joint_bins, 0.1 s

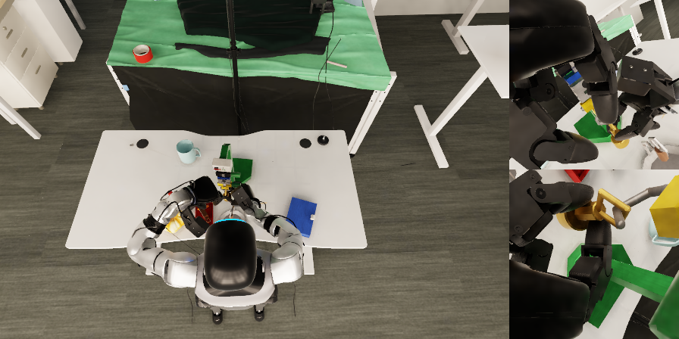R joints -38 -17 62 32 41 2 -36, 347 46 94, 14 92 -36, 99 -14 2, 14, tips 4 73 129, 3 95 124, -44 44 62. L joints -33 56 -19 -27 20 -17 -41, 247 90 237, 20 6 -98, -30 95 0, 22, tips 17 -66 129, 16 -92 132, -33 -36 59. Camera -162 -46 1157, 50 -2 -86, -5 -100 0

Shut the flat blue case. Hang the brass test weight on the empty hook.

128 128 128 128 128 128 128 0 128 128 128 128 128 128 128 128 128 128 128 128 128 128 128 128 75 128 128 128 128 128 128 128 128 128
